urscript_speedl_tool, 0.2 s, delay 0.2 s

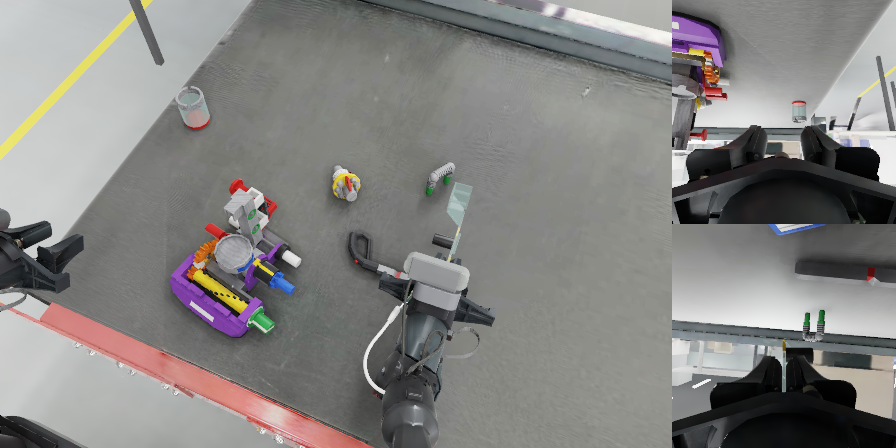R 169 661 303, 38 34 86, -92 8 38, 3. L -384 582 309, 32 57 76, -93 1 38, 32. Camera 760, 0 87 49, 100 0 0

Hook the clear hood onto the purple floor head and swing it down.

speedl(in_tool([0.008, 0.053, -0.128, -0.41, -0.10, 0.13]), a=5) # right
rq_move(255) # right
speedl(in_tool([0.000, 0.000, 0.000, 0.00, 0.00, 0.00]), a=5) # left
rq_move(157) # left
